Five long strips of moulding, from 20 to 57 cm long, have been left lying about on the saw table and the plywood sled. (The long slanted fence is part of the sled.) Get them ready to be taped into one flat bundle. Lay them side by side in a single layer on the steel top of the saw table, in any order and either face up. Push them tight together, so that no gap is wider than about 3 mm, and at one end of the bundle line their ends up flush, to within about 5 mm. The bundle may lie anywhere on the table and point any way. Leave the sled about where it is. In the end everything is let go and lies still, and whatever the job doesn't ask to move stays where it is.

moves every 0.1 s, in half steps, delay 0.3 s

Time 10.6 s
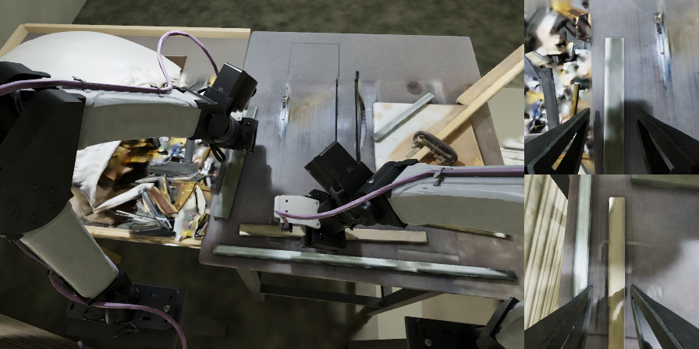C561 R508654298453588501506502600047 L474647355507587548598502483058

R495502511506504501500
R495500511
R498500511
R499500509
R499500509
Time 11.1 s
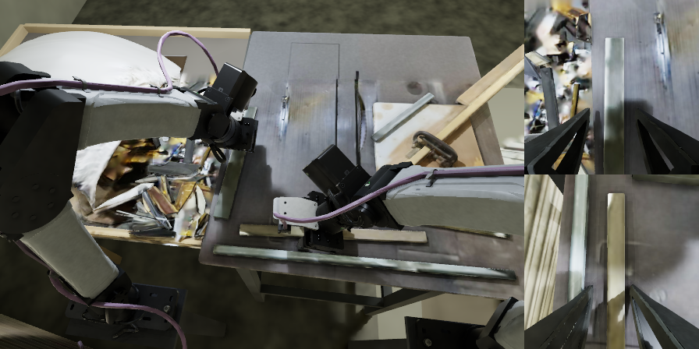C561 R507655298452588502506501600047 L474647355507587548598502483058

R499500509
R499500509
R499500509
R499500509
R500500507
R499500506
hold
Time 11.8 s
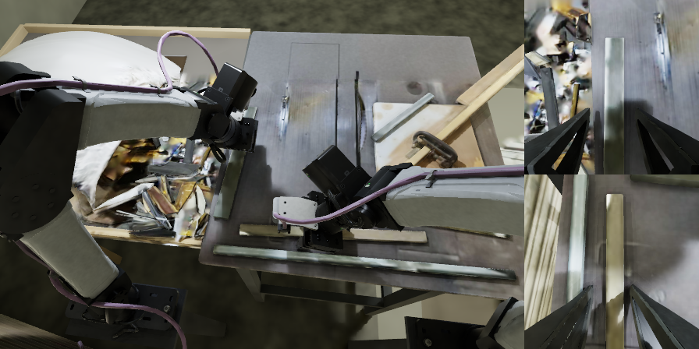C561 R507656299452588503507500600047 L474647355507587548598502483058

hold
hold
R499500502500500500463
R499500502500500500463
R502500501500500500481
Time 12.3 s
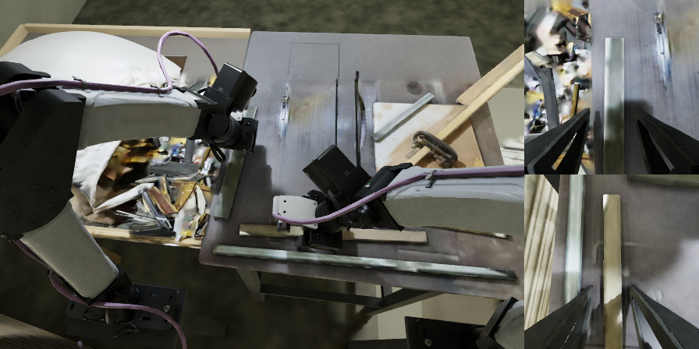C561 R507656299452588504508499600038 L474647355507587548598502483058

R502500501500500500489
R502500501500500500489
R502500501500500500489
R502480501498496503490
R500460500499494506490
R492432497496492510490
R483404497498490515490
R454402495499494516490
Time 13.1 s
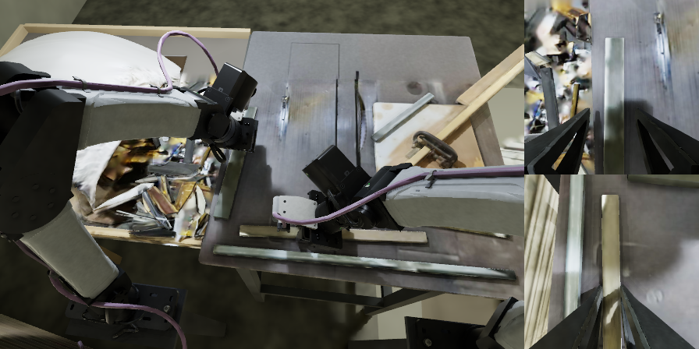C561 R507655299452588503507500600021 L474647355507587548598502483058

R436416489500498512490
R444444484497500508490
R454474483496504502490
R468498494498508499490
R469508500499510497490
